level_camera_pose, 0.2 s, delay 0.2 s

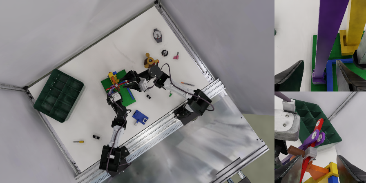R -77 1137 135, -89 -5 -45, -34 -59 73, 49. L -171 1307 92, -46 23 86, 89 12 45, 43. Camera 1425, 0 100 8, 100 0 0
R481784284411495455466441573049 L457827273454523586589512545043

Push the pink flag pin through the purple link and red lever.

L457826273453522585588512546043
